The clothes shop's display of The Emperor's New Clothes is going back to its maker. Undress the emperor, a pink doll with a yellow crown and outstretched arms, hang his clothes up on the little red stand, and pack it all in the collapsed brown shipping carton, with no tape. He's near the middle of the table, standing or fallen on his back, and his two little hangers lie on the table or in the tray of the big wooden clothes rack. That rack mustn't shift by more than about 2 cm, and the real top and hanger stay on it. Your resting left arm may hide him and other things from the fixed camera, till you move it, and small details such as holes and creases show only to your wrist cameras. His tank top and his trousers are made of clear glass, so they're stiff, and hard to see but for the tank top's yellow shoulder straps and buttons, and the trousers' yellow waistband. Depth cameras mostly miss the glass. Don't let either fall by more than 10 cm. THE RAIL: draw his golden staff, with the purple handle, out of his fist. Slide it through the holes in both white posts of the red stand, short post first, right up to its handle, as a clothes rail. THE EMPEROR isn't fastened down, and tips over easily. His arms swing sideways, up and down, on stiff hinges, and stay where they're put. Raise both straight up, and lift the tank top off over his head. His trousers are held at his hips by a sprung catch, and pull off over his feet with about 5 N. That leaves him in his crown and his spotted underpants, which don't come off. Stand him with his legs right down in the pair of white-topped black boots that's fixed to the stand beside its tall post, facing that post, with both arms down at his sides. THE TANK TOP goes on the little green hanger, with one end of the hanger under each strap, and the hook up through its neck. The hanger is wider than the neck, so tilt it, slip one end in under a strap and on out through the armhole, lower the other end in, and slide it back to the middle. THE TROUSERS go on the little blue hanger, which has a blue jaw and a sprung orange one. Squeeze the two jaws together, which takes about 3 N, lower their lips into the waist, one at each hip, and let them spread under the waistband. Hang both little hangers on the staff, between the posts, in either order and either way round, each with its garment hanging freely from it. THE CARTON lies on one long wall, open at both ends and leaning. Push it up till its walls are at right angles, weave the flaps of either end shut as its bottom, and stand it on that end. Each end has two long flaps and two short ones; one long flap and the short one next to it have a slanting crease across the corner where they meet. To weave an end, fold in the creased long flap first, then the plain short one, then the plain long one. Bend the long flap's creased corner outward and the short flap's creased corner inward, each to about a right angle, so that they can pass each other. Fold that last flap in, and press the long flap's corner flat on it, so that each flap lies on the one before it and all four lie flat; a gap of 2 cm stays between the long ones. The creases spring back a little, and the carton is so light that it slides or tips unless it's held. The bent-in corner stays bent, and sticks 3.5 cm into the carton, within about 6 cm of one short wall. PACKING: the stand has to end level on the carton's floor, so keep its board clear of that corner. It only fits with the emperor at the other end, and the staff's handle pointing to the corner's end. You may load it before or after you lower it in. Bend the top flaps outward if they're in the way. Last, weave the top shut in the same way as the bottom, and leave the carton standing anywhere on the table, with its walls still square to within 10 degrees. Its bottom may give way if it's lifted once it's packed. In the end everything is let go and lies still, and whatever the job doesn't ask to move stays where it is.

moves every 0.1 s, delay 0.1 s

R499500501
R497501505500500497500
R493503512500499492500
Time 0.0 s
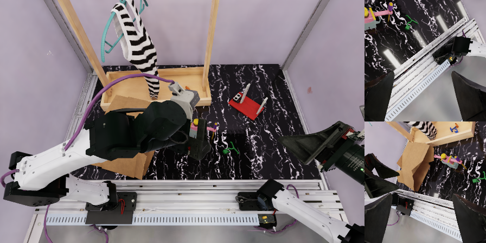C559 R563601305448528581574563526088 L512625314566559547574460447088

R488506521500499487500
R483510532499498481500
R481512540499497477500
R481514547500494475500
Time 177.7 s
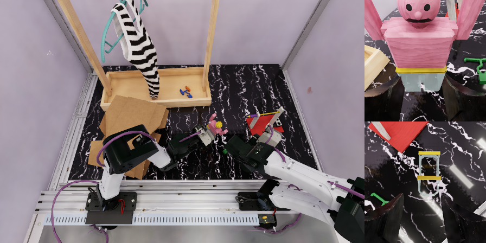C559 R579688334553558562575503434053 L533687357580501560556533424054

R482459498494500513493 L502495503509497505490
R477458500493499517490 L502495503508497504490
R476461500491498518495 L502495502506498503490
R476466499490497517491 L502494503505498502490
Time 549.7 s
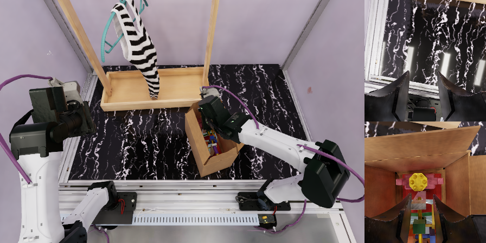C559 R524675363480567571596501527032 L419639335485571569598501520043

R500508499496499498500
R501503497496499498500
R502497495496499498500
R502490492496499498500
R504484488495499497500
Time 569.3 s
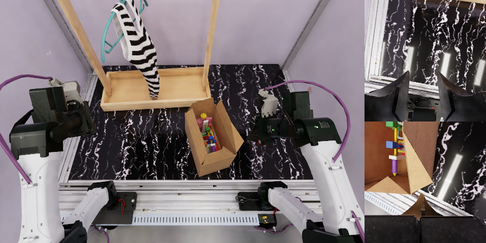C559 R558656332453577543588534535000 L419639335485571569598501520043

R501499502
R501499502
R501499502
R501499502
R501499502
R501500502
R501500502
R501500502
R501501502
R500500506499503500500
R499499509498505501500
R497498520495511502500
R495497529493517503500
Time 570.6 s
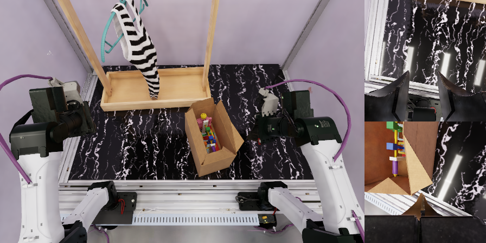C559 R558656333454577543588534533000 L419639335485571569598501520043

R493496538491522505500
R491495541491525505500
R491494542490528506500
R491493542491529506500
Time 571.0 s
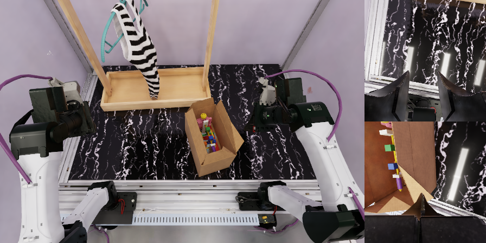C559 R556655343459580543591539514000 L419639335485571569598501520043

R491493543490529506500
R491495542490529506500
R491495542489529506500
R491496540489529506500
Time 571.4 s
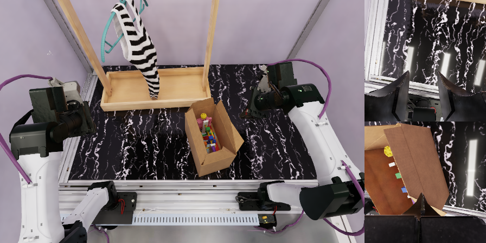C559 R554652356465582545589544488000 L419639335485571569598501520043

R492506530491524505500
R493518519492519503500
R494529506494513502500
R495535503496508501500
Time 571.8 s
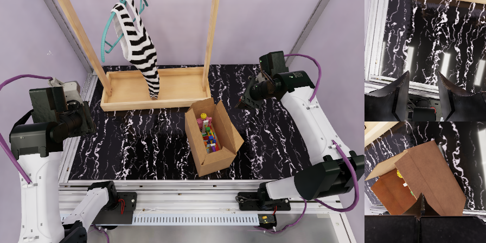C559 R551652365470584545582547468000 L419639335485571569598501520043

R496535500497505500500
R497525501499504499500
R492513501501503499500
R487507499502503500500
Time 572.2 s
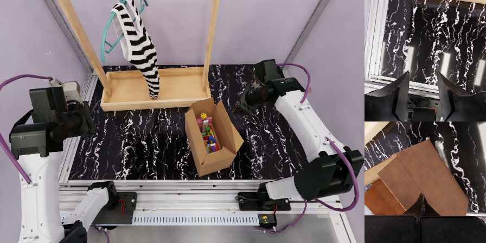C559 R550660365471586543581546463000 L419639335485571569598501520043

R482506495
R479507493
R478506492500503499500
R477506492500504499500
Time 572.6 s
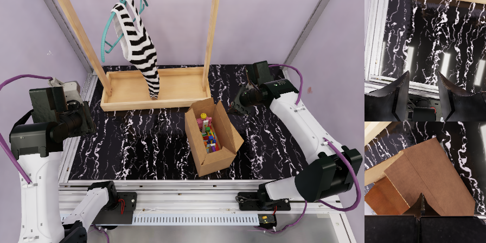C559 R544661364471585544581547464000 L419639335485571569598501520043

R477510491499504499500
R477513491499504500500
R480519492499503501500
R482524493499503501500
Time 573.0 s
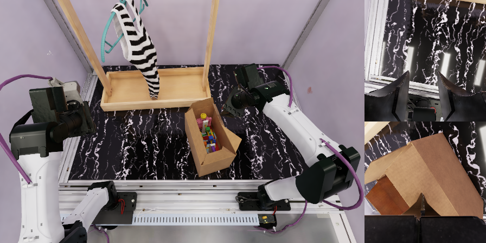C559 R537662363472585545582546464000 L419639335485571569598501520043

R486527494499503501500
R490528495499503500500
R494525496499503500500
R496522496499503499500
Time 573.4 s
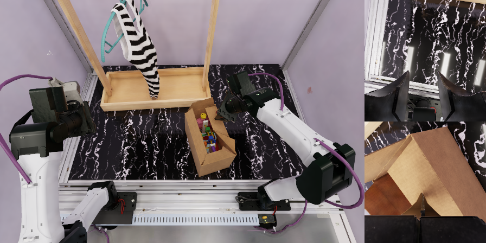C559 R533667361471585545581547464000 L419639335485571569598501520043

R498517497
R499514497
R500507496
R501501496498502498500
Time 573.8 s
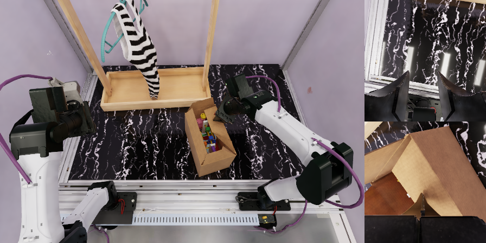C559 R532669362470584545580548464000 L419639335485571569598501520043

R500491496498502498500
R499480496498502498500
R499474496
R500478495497502498500
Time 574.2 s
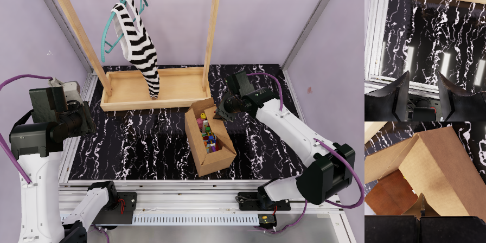C559 R531664362470583547580549465000 L419639335485571569598501520043

R502490493495502497500
R503499492494502496500
R503506492495502496500
R502508493495502496500
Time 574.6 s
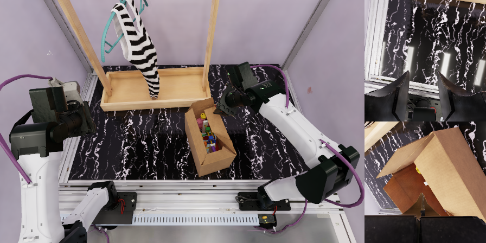C559 R531657362469583547580550465000 L419639335485571569598501520043

R502508495496502497500
R502508496497502497500
R502507497497503497500
R501507497498503498500
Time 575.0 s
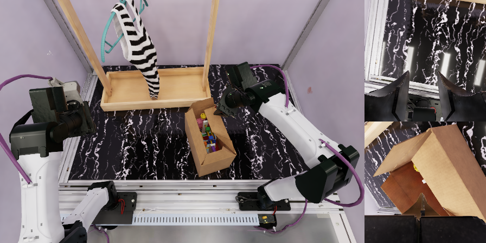C559 R531657361470584546580548465000 L419639335485571569598501520043

R501507498498503498500
R501507498498502498500
R501507498498502497500
R501507498498502497500
R501507498498502497500
R502507498498502498500
R502507498498502498500
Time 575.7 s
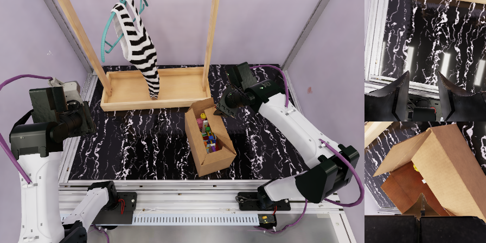C559 R531657361470584546580548464000 L419639335485571569598501520043

R501506498498502498500
R501506498498502498500
R502506498498502498500
R502506498498502498500
R502506498498502498500
R502506498498502498500
R502506498498501498500
R501506498498501498500
R501506498
R501505498
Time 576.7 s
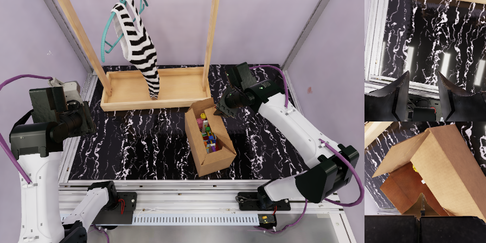C559 R531657361471584546580548463000 L419639335485571569598501520043

R501505498
R501505498
R500503500497503500500
R499502503496505501500
R496498509493510504500
R494493515491514506500
R493490519489518509500
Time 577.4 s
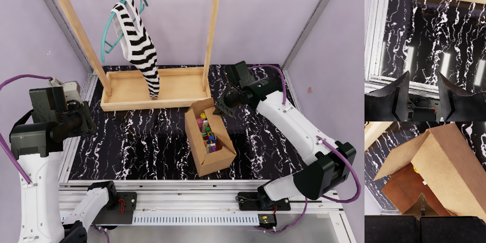C559 R530657363472585544578547458000 L419639335485571569598501520043

R492490519487520510500
R495492519485521511500
R495493518484522511500
R496495518484522511500
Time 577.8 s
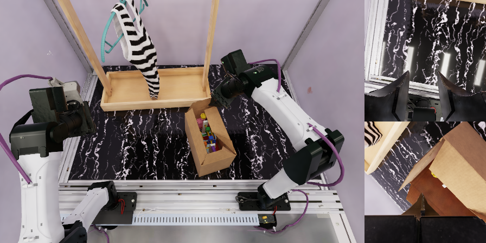C559 R527653370471586541565549442000 L419639335485571569598501520043

R497496516484523511500
R498497516484523511500
R499498517483523511500
R500500518483523510500
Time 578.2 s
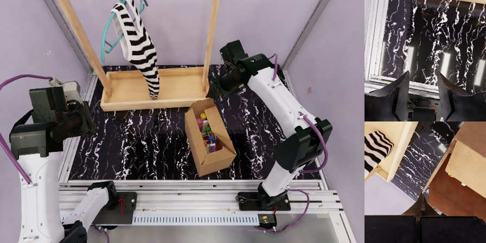C559 R525651378471588537547547425000 L419639335485571569598501520043

R500502518483523510500
R501513511485518508500
R502522504488513506500
R503528499491508504500
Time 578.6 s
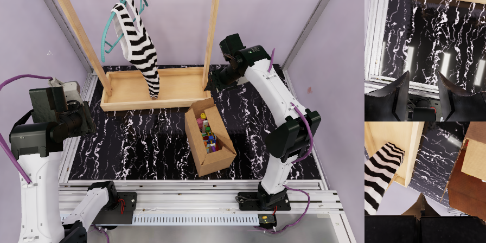C559 R524651384470590533528541413000 L419639335485571569598501520043

R503533498494505502500
R502525500497504502500
R502515502500503503500
R503504497502502503500
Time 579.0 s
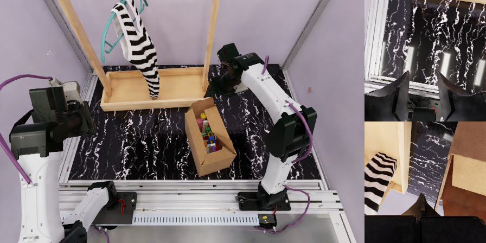C559 R524661383472592526524533409000 L419639335485571569598501520043

R506500490503502503500
R509498480502502503500
R511494475503502503500
R511496472502501503500
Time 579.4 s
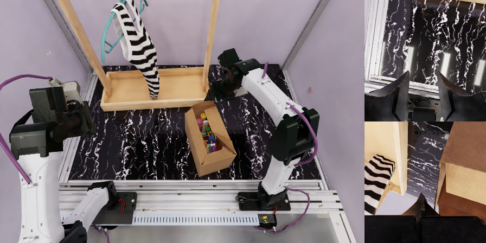C559 R526664381471592527523534409000 L419639335485571569598501520043

R511500472
R510508474
R509514476
R507519481
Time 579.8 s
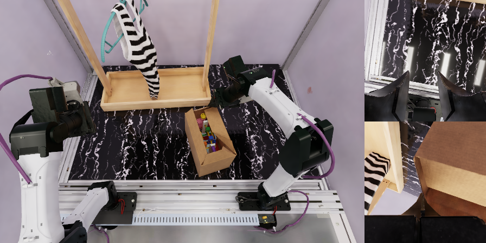C559 R529665373471591529522536410000 L419639335485571569598501520043

R505522485
R504521489
R503519491
R503514493
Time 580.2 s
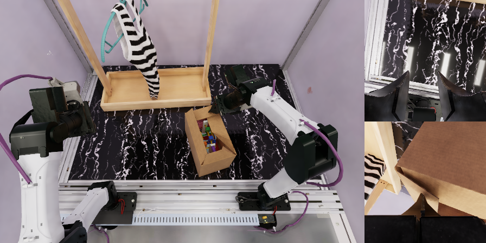C559 R530670370470590531522538410000 L419639335485571569598501520043

R503510493
R503501492
R504496491
R503485491
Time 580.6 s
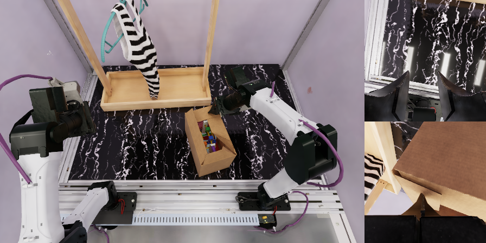C559 R529671370469590531522538410000 L419639335485571569598501520043

R503475490
R503467490
R503467490
R504477488497501500500
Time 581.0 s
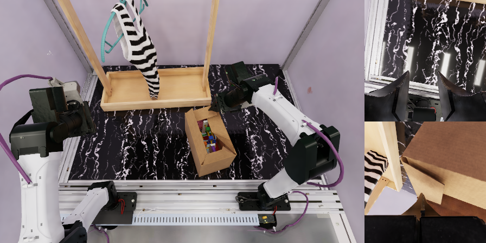C559 R529664370469590531522539410000 L419639335485571569598501520043

R504484488497501499500
R504491489497501499500
R504494491
R503496493
